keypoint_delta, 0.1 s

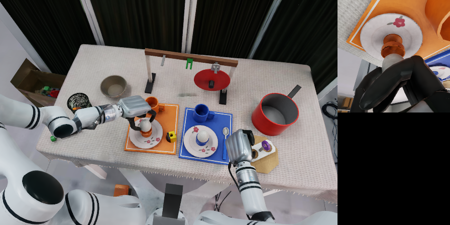R 281 723 255, 46 86 21, -41 0 91, 56, tips -26 92 124, -40 138 137, -37 79 86, -44 88 62, -63 86 55. L -87 741 343, 32 87 -38, 78 -2 62, 41, tips 6 91 119, 25 125 143, 24 83 82, 40 84 70, 57 81 61. Camera 834, 0 88 47, 100 0 0

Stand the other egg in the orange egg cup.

R504502502495501501501501493t500501499i500500500r500500500l500500500 L499504499465501473530499524t500500500i500499500m500500500
